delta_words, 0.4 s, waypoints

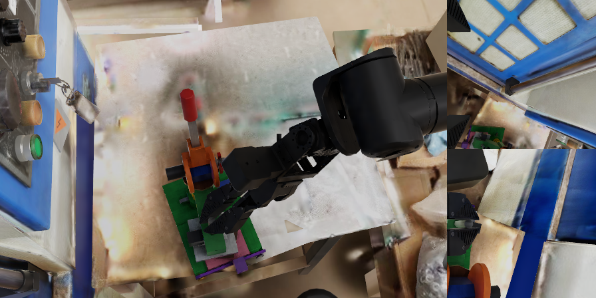R -19 874 218, -57 76 -31, -45 2 89, 11. L -209 511 -73, -32 84 44, 81 0 59, 108. Camera 1039, 0 93 37, 100 0 0

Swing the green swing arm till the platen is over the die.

R right 11 down 1 away 4 tipaway 0 close 11 L open 1
